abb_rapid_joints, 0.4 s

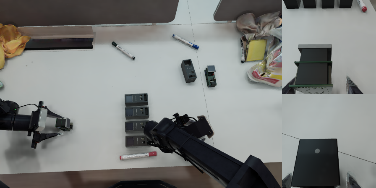R joints 43 111 70 -75 50 125, 281 -224 68, 29 -76 -58, -94 -35 -1, 63. L joints 24 121 81 -82 52 131, 319 299 58, 1 -86 -51, -100 -1 -1, 58. Camera 158 -3 756, 38 -2 -93, -3 -100 1
T_ROB_R: MoveAbsJ [43.4,110.7,69.8,-74.6,50.3,125.4], vmax, fine, tool0;
T_ROB_R: g_MoveTo 62.8;
T_ROB_L: MoveAbsJ [24.4,121.0,80.9,-81.7,52.2,131.5], vmax, fine, tool0;
T_ROB_L: g_MoveTo 57.9;

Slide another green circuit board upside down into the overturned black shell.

T_ROB_R: MoveAbsJ [43.3,110.4,69.3,-75.1,50.9,125.3], vmax, fine, tool0;
T_ROB_R: g_MoveTo 63.4;
T_ROB_L: MoveAbsJ [24.3,121.3,81.1,-82.5,52.9,131.8], vmax, fine, tool0;
T_ROB_L: g_MoveTo 58.7;
